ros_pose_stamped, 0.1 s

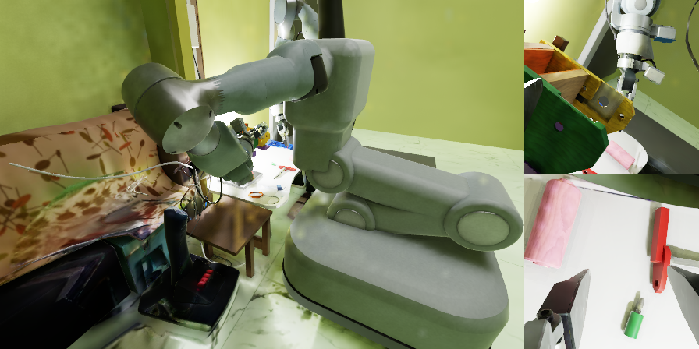R 260 -321 107, -40 25 -88, -15 93 33, 50. L 263 7 287, 36 -93 7, -82 -28 50, 101. Camera -223 800 567, 44 -77 -46, -87 -49 -1
right_pose: {position: {x: 0.2600, y: -0.3210, z: 0.1070}, orientation: {x: 0.109, y: -0.964, z: -0.150, w: 0.193}}
right_gripper: {position: 0.0497}
left_pose: {position: {x: 0.2627, y: 0.0075, z: 0.2875}, orientation: {x: 0.642, y: -0.229, z: 0.476, w: 0.556}}
left_gripper: {position: 0.1009}

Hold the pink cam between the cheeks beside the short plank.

right_pose: {position: {x: 0.2571, y: -0.3411, z: 0.0949}, orientation: {x: 0.069, y: -0.964, z: -0.149, w: 0.208}}
right_gripper: {position: 0.0504}
left_gripper: {position: 0.1014}
